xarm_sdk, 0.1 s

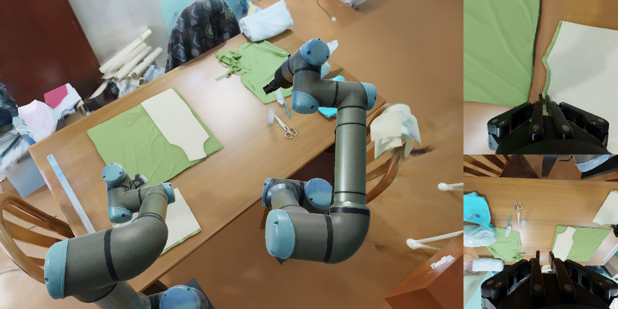R 373 -358 409, 47 2 -88, -3 100 1, 24. L 463 257 16, 0 0 -100, -100 -8 0, 9. Camera -165 229 1276, 40 -31 -86, -61 -79 0
right.set_servo_cartesian([372.5, -357.8, 408.7, 179.5, 28.0, -178.5])
right.set_gripper_position(229)
left.set_servo_cartesian([463.1, 257.5, 16.3, 180.0, 0.0, -85.5])
left.set_gripper_position(86)

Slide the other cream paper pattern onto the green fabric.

right.set_servo_cartesian([372.4, -357.8, 408.7, 179.5, 28.0, -178.5])
right.set_gripper_position(232)
left.set_servo_cartesian([463.1, 257.5, 27.9, 179.8, 0.0, -85.5])
left.set_gripper_position(0)
